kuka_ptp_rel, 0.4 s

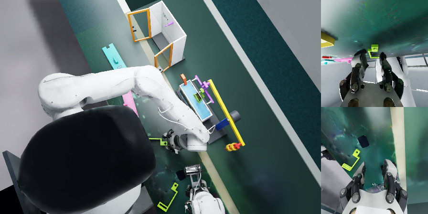R joints 48 -45 -80 -126 -10 -2 22, 283 -230 107, 9 24 -97, 95 -32 0, 50. L joints 12 -94 20 -63 -14 39 -82, 261 5 40, -41 22 -89, -46 -89 -1, 34. Camera 187 -75 1213, 10 21 -97, 90 -45 0

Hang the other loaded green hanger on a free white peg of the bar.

R: GRIP(49.1)
L: PTP_REL {A1 -0.74, A2 -1.87, A3 4.68, A4 1.94, A5 -6.01, A6 -2.24, A7 4.27}
L: GRIP(35.9)
